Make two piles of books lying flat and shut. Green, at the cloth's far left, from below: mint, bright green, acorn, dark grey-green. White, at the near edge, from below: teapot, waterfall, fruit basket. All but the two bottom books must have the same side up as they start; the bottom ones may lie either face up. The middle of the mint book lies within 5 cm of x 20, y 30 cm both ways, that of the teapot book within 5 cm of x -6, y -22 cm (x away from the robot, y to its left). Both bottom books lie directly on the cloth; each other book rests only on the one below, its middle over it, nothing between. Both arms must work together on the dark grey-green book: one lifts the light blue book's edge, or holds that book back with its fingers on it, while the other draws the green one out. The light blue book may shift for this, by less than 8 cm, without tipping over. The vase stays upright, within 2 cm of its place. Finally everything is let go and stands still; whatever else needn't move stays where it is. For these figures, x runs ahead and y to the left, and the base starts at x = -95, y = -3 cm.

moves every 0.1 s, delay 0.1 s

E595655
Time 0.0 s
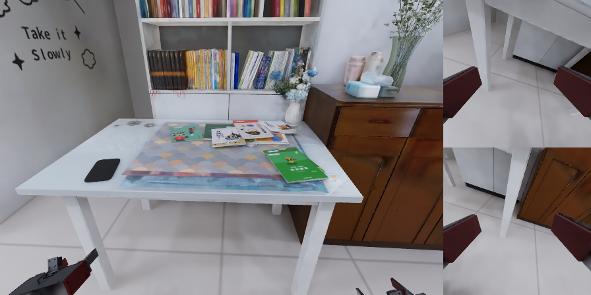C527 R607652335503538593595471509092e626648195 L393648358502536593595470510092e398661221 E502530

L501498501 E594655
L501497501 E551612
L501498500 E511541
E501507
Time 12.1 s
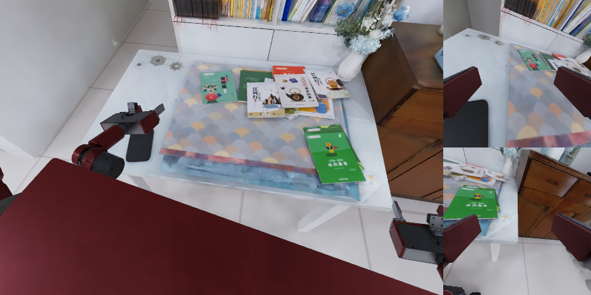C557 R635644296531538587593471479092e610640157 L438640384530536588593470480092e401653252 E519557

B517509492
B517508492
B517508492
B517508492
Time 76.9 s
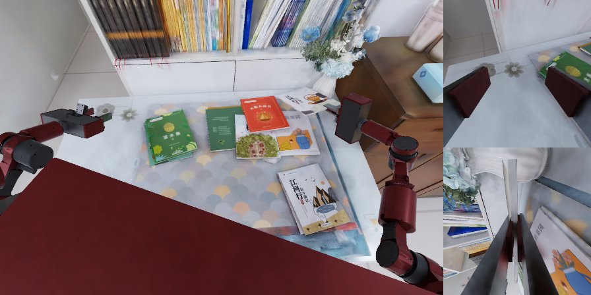C558 R601651399462537585515593467004e603634262 L389645382524554581596500472069e357636250 E519557

R499500493
R498500486
R496500471501502500497
R494500457
R492503444501503501497
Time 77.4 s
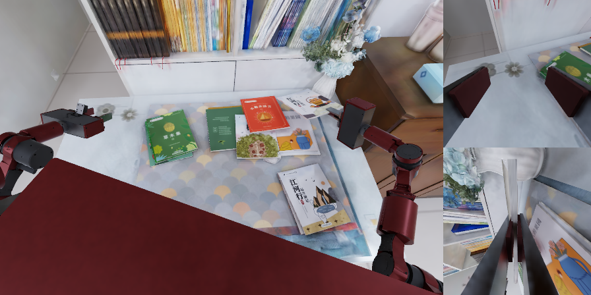C558 R601649390463535586514594468004e600639254 L389645382524554581596500472069e357636250 E519557

R491505436500503501497
R491504433500503500497
R491503433501503500497
R491502433501503501497
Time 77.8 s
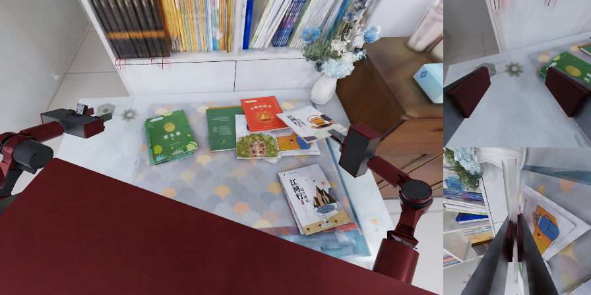C558 R597650364467534588513594468004e592649230 L389645382524554581596500472069e357636250 E519557

R491502433501504501497
R491501433501504500497
R491502433501503500497
R491502433501503501497
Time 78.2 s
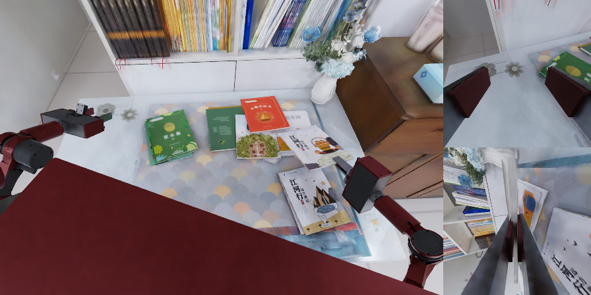C558 R593650335471532590510595470004e582651202 L389645382524554581596500472069e357636250 E519557

R491502433500503501497
R491502438500503501497
R491505442500503501497
R494507458499502500497
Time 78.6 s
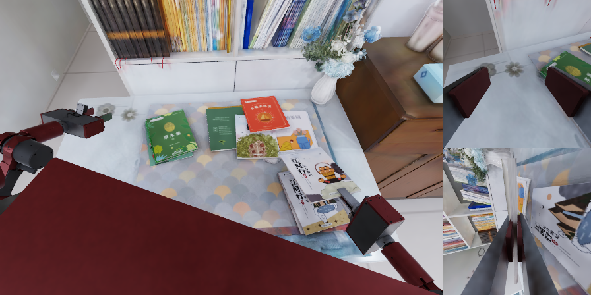C558 R589650309475530592508595471004e574645174 L389645382524554581596500472069e357636250 E519557

R496510471497502500497
R498511488496501499497
R499513499495500499497
R500508501497500499516
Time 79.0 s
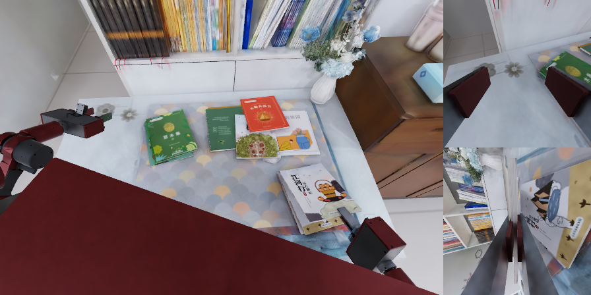C558 R588655298477535591508594466004e570638162 L389645382524554581596500472069e357636250 E519557

R500503500499500500516
R499503500500500500523
R499505500500500500518
R500506500500500500523
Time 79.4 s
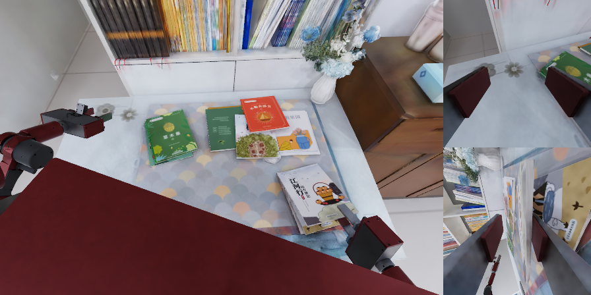C558 R589656299477536590509593465035e570639163 L389645382524554581596500472069e357636250 E519557

R500506500500500500518
R500506500500500500522
R500506500500500500518
R500505500500500500522
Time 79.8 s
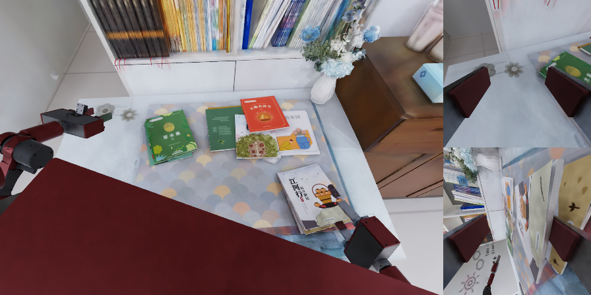C558 R589659299477536591509593465072e570639163 L389645382524554581596500472069e357636250 E519557

R500504500500500500518
R500502500500500500505
hold
hold
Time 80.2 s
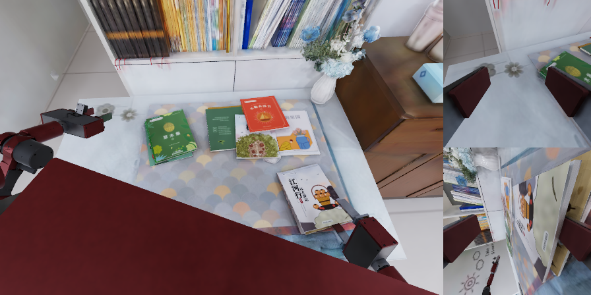C558 R589660299477536591508593465092e570639162 L389645382524554581596500472069e358637251 E519557

hold
R502500492 L507500502499499500500
R504500485 L515500505497497500500
R506495476 L532499510493493500500
R507490470 L546499514490489501500
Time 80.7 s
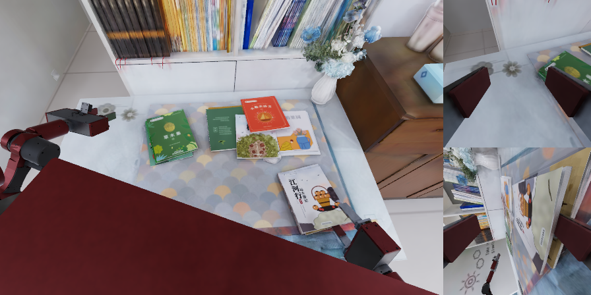C558 R589659295477536591508593465092e570637158 L394646383520557579597499476069e365640258 E519557

R504481476 L559497519489487501500
R501473484 L566496521487486501500
R489481501 L567498520486486501500
R477491516500499499500 L570496521487486500500
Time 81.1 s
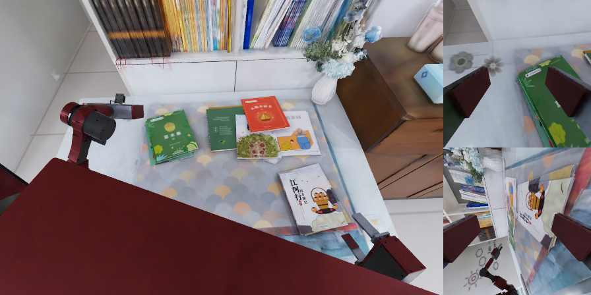C558 R590651287477536591508593465092e570632152 L419647390504572569600498496069e397650287 E519557

R462497531 L571499519488487500500
R453502541500498500500 L571500519489488501500
R449503546 L570503517493494501505
R448503548 L571503516498500500505
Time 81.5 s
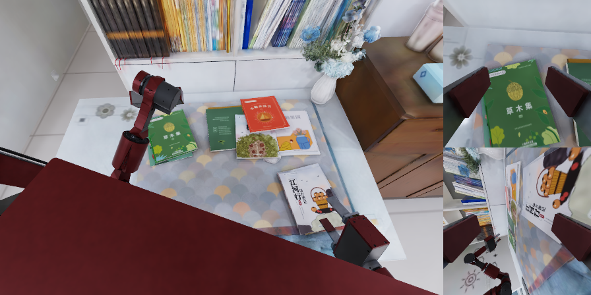C558 R574651300476536590510593465092e560635163 L448648398492583555599500515071e430642307 E519557

R447504547500499501500 L569506514499501499506
R446503548500498500500 L570508514499501499505
R451504546 L570508514499501500506
R455505543501499501500 L570508513499501500505
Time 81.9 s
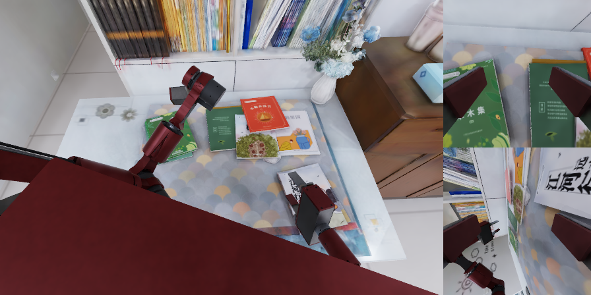C558 R552654320474537589510593465092e545635180 L478653404492585552599500514080e447634312 E519557

R469512538 L564508512500501500505
R481518534 L556509512500501499500
R489516529 L540515513497501499500
R493510523 L525520513495501499500
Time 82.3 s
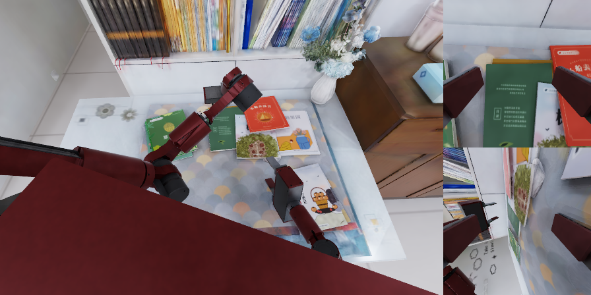C558 R540660335473536589509593465092e541636192 L503657409493585551599500513087e460623316 E519557

R495505518 L510525514494500499500
R496503515 L501527514494500499500
R497502508 L499521512497500500500
R499500502 L499514510
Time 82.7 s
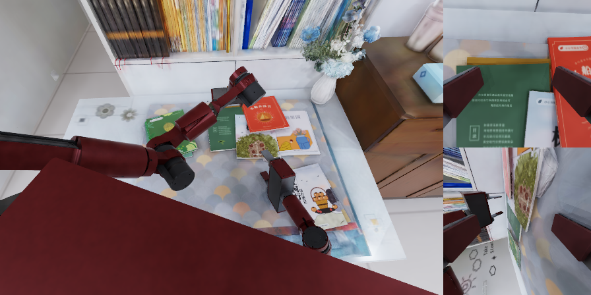C558 R537662342473536589509593466092e541637199 L508668415495589544599500512087e462617322 E519557

L499506505
hold
hold
hold
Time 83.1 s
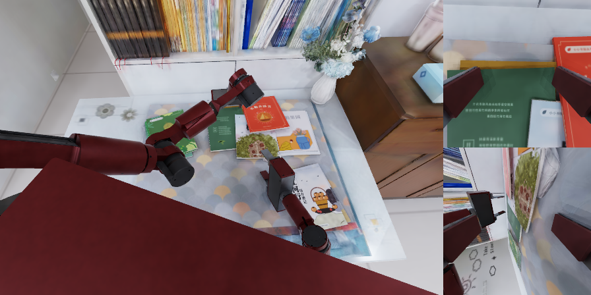C558 R537662342473536589509593466092e541637200 L507671417494589544599500512087e462616324 E519557

R499502506
R498504512
R498505519
R497507523
R497505523
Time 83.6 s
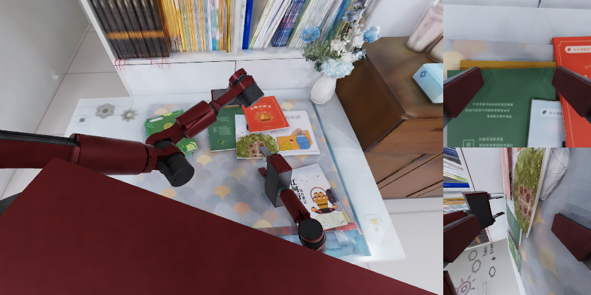C558 R536664348473536589509593465092e542638204 L507671417494589544599500512087e462616324 E519557

R496503520
R495502518
R496500516
R496499516
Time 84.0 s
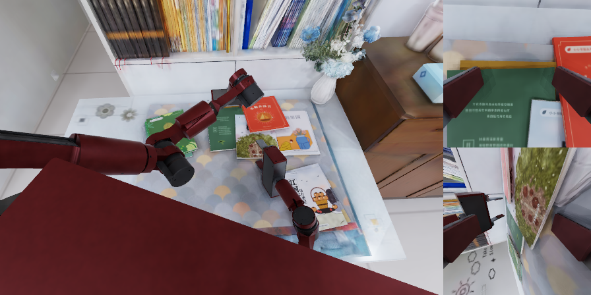C558 R534666356473536589509593465092e543638212 L507671417494589544599500512087e462616324 E519557

R495500516
R495499514
R496499512
R498498506500499501482
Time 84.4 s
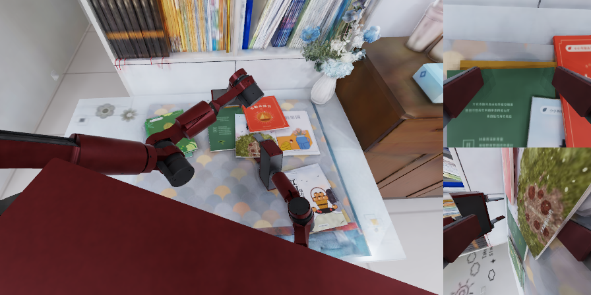C558 R532666362473536589510593466092e543638218 L507671417494589544599500512087e462616324 E519557

R500496502501500502482
R500495500501501502476
R500495500501500503480
R500495500501500503475
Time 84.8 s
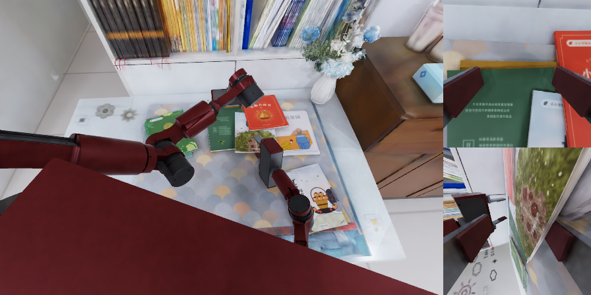C558 R532665364472534590507594466060e544638219 L507671417494589544599500512087e462616324 E519557

R500495500501501502479
R500495499502501503474
R500496499502500503479
R501496499501500503474
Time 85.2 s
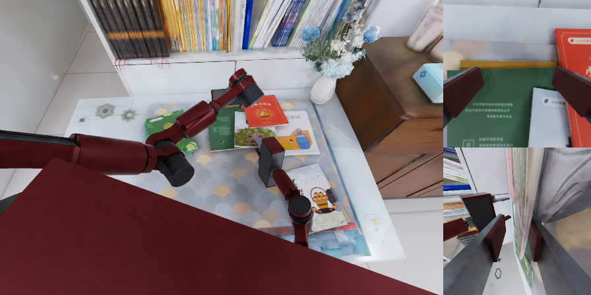C558 R532662364471531591503595469024e545638218 L507671417494589544599500512087e462616324 E519557

R500495500501500503479
R500497500
hold
R505496500500497500500
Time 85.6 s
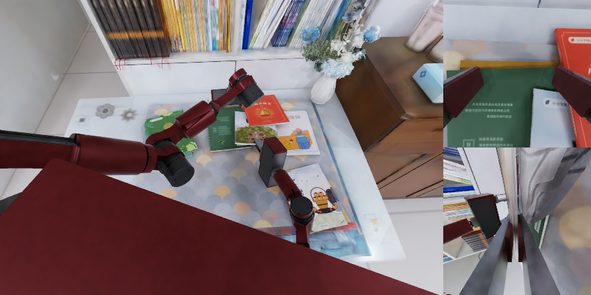C558 R533661363471529591501595470005e546639218 L507671417494589544599500512087e462616324 E519557

R510492500501494500496
R514491500501494500496
R513491500501494500496
R508494501501496500497
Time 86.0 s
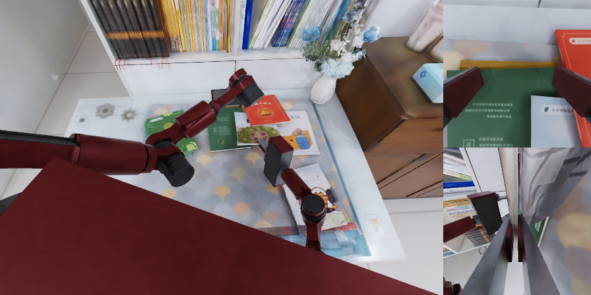C558 R536659363463529588503595470004e551641219 L507671417494589544599500512087e462616324 E519557

R503498501
hold
hold
hold
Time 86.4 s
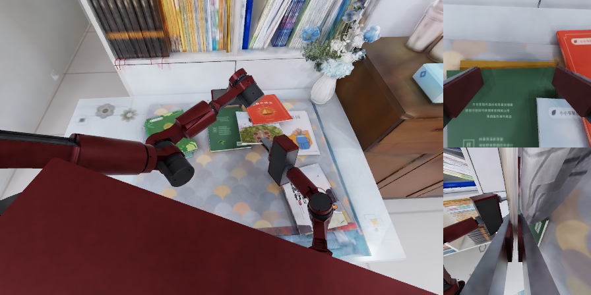C558 R538659363461528588504596471004e554643221 L507671417494589544599500512087e462615324 E519557

L499501505500499500491
L498501510500499500491
L495501518500499500475
L494502524500498500477
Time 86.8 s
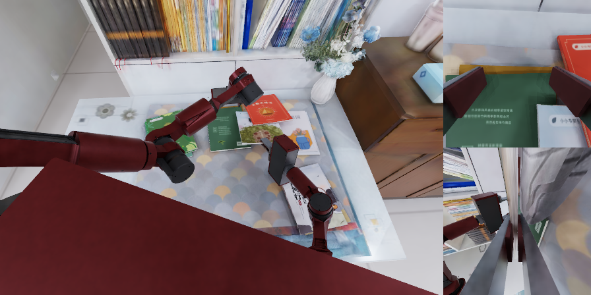C558 R538659363461528588503596471004e554643221 L507671420494589544599500513071e461613327 E519557

L496504519500498500487
L498506511500499500492
L499509505
L500508501
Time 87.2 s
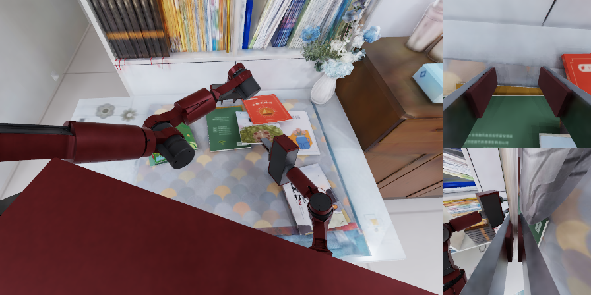C558 R538658363461528588503596471004e554643221 L505674426493589544599500515051e461607332 E519557

L500505496
L501502492498500499500
L500502488497500499500
L498501485496500500500
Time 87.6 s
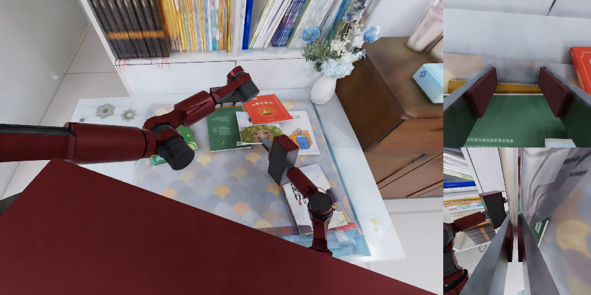C558 R538658363461528588503596471004e554643221 L505676425494590543599499516051e461609331 E519557

L497501483495501500500
L497500484496501499500
L497501486497500499500
L498501488497500500500
